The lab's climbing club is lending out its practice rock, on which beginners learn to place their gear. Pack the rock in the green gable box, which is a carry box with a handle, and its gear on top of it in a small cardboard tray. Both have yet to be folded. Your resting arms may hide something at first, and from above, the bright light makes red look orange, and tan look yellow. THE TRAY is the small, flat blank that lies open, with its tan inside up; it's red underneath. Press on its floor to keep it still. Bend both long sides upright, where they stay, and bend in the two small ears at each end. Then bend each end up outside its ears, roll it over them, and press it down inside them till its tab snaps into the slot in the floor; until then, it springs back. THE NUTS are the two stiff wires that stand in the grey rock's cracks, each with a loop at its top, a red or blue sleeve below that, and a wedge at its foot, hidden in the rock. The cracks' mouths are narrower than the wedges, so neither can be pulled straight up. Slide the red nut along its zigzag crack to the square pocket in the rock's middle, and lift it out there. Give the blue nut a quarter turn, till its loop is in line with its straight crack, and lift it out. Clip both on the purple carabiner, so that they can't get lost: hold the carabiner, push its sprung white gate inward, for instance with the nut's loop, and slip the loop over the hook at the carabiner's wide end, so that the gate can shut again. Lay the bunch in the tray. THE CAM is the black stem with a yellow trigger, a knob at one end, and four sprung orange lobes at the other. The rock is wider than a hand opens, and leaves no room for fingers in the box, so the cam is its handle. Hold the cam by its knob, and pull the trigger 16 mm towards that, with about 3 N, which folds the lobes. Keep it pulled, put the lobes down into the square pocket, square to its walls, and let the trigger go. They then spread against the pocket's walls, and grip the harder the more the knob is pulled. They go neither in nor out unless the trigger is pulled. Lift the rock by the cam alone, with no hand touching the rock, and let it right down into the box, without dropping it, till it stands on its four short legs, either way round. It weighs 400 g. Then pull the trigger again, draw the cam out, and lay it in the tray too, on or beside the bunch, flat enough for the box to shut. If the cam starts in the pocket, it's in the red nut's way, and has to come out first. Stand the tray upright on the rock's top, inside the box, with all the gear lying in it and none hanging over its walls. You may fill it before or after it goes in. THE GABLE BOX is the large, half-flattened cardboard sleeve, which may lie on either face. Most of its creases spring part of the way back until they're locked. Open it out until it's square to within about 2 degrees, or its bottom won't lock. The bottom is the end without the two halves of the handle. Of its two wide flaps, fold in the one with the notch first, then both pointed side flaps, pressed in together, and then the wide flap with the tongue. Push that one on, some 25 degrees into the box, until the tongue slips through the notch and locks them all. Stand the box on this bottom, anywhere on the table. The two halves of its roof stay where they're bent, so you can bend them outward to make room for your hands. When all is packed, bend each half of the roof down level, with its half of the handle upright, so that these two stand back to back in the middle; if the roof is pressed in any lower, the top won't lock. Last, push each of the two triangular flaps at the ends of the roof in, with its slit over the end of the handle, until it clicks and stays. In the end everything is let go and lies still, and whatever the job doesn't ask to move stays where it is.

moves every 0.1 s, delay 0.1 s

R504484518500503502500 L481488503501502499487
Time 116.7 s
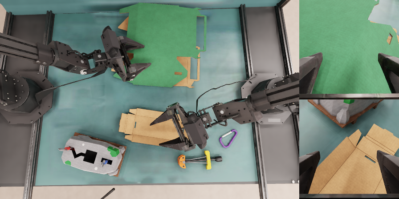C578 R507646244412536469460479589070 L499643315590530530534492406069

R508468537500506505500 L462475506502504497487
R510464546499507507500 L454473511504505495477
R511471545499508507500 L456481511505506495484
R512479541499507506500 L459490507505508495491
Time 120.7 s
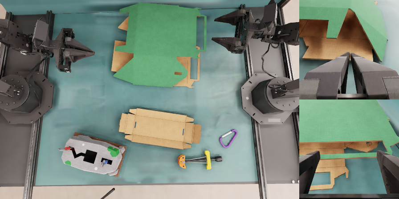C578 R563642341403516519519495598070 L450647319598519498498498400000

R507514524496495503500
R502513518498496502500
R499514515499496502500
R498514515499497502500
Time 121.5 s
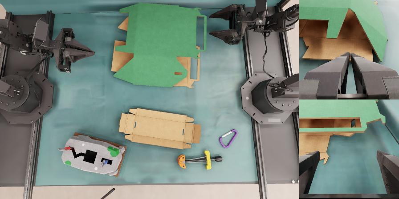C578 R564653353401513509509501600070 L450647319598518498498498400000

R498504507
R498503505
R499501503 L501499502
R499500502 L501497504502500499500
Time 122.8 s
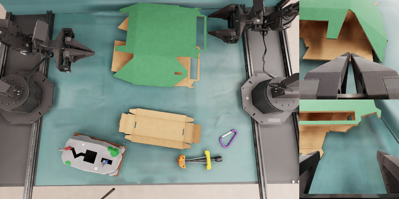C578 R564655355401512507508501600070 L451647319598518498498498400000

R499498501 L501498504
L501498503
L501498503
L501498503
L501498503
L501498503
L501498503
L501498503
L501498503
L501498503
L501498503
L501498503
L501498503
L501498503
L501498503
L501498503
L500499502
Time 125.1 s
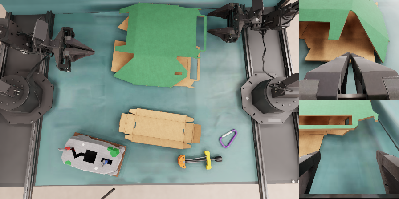C578 R561654356401511508509501600067 L451646319598518498498500400000

R473507502498501500495
R470505504499502500495
R476505502
R482494500499499502500
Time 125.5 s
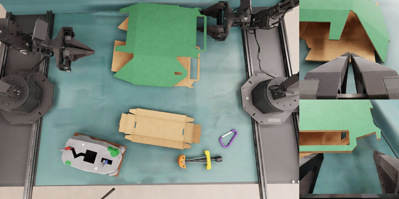C578 R551654358401511509509500600061 L451646319598518498498500400000

R488483503501500506500
R490481504501501505500
R491484502
R495496500499500500500
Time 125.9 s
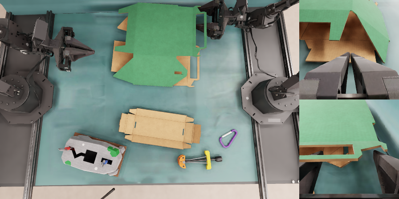C578 R546650358401506509509500600061 L451646319598518498498500400000

R498506499
R500519500
R500529500
R498527499
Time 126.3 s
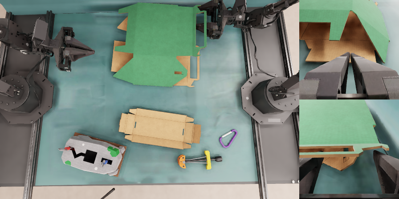C578 R545652358401506510510501600061 L451646319598518498498500400000

R495520499
R485511500497500500500
R476507501495500500500
R470505501494499500500
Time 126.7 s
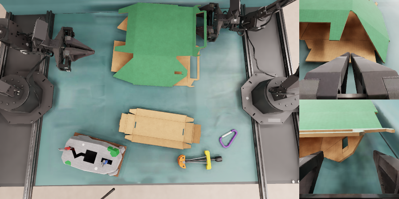C578 R542656359401506510510502599061 L451646319598518498498500400000

R469505501493499500500
R481506501495500500500
R492506501
R499506501
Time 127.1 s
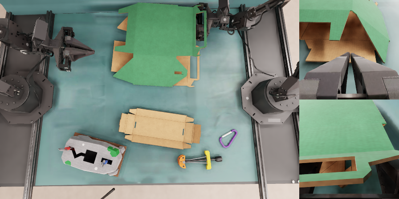C578 R533656359400505508508508599061 L451646319598518498498500400000

R501506502
R501506501499501499488
R502506501499501498488
R502506501499500499493
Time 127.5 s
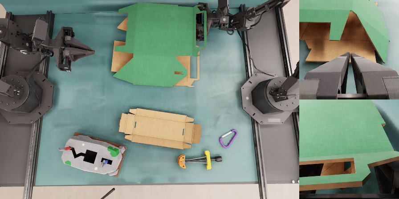C578 R533656359400505509509508599053 L451646319598518498498500400000

R502506500
R501505500
R502505500
R501505500499500499485
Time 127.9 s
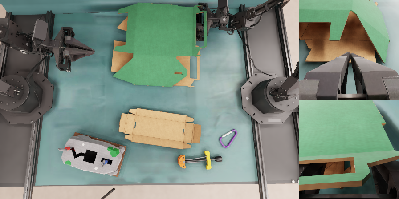C578 R533656359400505508509508599049 L451646319598518498498500400000

R501505500499500499485
R501505500499500499492
R502505500
R502505500
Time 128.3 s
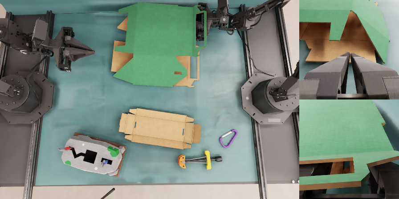C578 R533656359400505508509508599035 L451646319598518498498500400000

R501505500
R502505500499501499490
R502505500499501499490
R502505500499500499495
R501505500
R502506499
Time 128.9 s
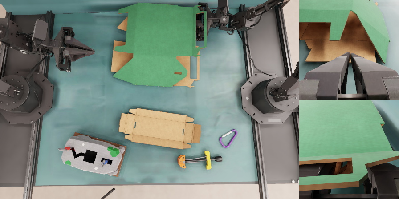C578 R533656359401505508509508599026 L451646319598518498498500400000

R502505500
R502499498506501499500
R502492496512500498500
R502489494516501498495
R501488494517500498494
R501491493517500498493
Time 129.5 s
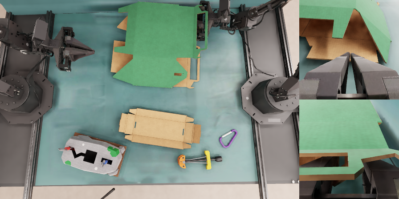C578 R533654358401505510510494599025 L451646319598518498498500400000

R500492493517500498493
R501493493516501498491
R501494492515501498493
R501497493513501498492
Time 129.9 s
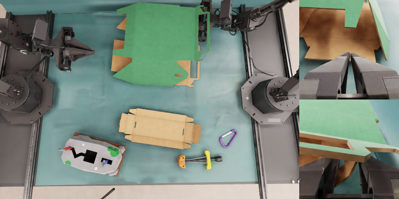C578 R533650356401505511509474596020 L451646319598518498498500400000

R501498494512500498494
R501503496507500498495
R501507497502500498500
R501508498
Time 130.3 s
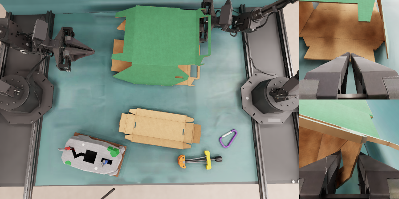C578 R533649355401505512509463592016 L451646319598518498498500400000

R501508497
R501508497499500498507
R502508498
R502508497
R502508497
R501507498
R501507497
R502508497
R501507497
R501507497
R501507497
R501507497
R501507497
R501507497
R501505498
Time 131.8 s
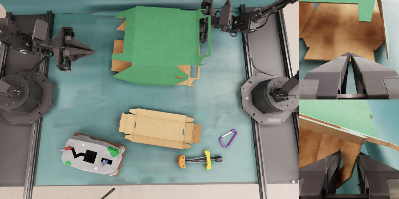C578 R533650355401505512509463592016 L451646319598518498498500400000

R500503498
R500503498
R500503498
R500502499
hold
R500502499
R500502499
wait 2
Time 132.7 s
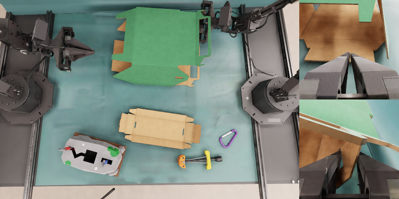C578 R533651355401506512509463592016 L451646319598518498498500400000

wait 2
R500501501493500500514
R500501504486500501500
R500501505481500501500
R500500507480500501494
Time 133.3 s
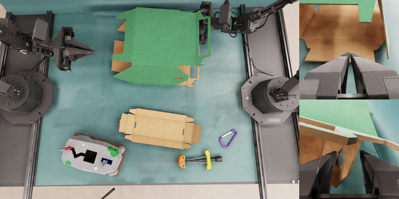C578 R533652354401507510508473596028 L451646319598518498498500400000

R499501506480499501500
R500501507480499501500
R494499506488500501504
R489498505495501501505
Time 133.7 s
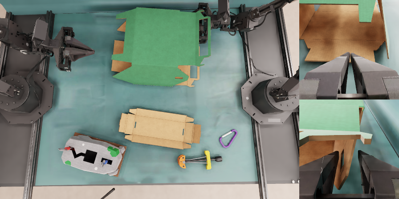C578 R532653354401509506506497600023 L451646319598518498498500400000

R485497504
R488497502
R490497503
R492497506
